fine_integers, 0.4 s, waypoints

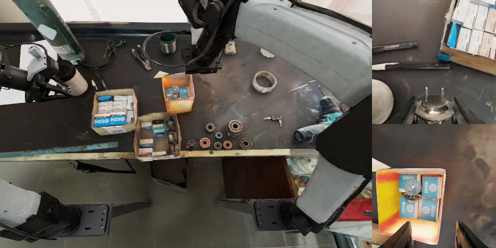R 400 -41 163, 30 19 -93, 19 -97 -14, 41. L 370 369 108, 21 -58 -79, -92 -40 5, 33. Camera 52 -2 548, 41 -3 -91, -2 -100 2
40028,-4086,16335,-29204,-2405,-4792,4147,37004,36859,10848,22234,-14290,7218,3252

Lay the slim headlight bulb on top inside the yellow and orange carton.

39472,-9235,19246,-29133,-4254,-6503,4141,36784,31750,13110,22071,-15034,6589,2874
